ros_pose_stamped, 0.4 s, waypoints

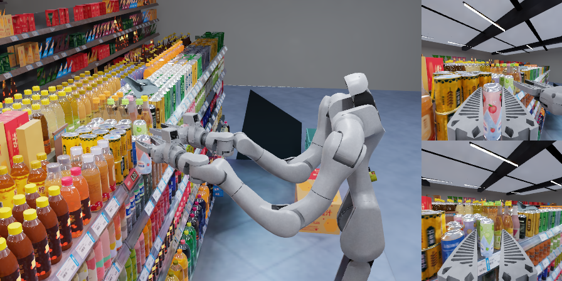R 610 -173 124, 92 -39 0, -39 -92 0, 65. L 602 27 138, 77 -64 0, -64 -77 0, 53. Base. Camera 55 1575 733, 17 -92 -34, -98 -18 0
right_pose: {position: {x: 0.6104, y: -0.1728, z: 0.1238}, orientation: {x: 0.694, y: -0.142, z: 0.692, w: 0.142}}
right_gripper: {position: 0.0650}
left_pose: {position: {x: 0.6018, y: 0.0270, z: 0.1385}, orientation: {x: 0.665, y: -0.244, z: 0.663, w: 0.241}}
left_gripper: {position: 0.0532}
base: {forward: 0.0000, left: 0.0000, turn_left: 0.000}

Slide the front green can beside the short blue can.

right_pose: {position: {x: 0.6372, y: -0.1535, z: 0.1246}, orientation: {x: 0.678, y: -0.203, z: 0.678, w: 0.199}}
right_gripper: {position: 0.0655}
left_pose: {position: {x: 0.6000, y: 0.0259, z: 0.1390}, orientation: {x: 0.665, y: -0.244, z: 0.663, w: 0.244}}
left_gripper: {position: 0.0457}
base: {forward: 0.0000, left: -0.0001, turn_left: 0.000}
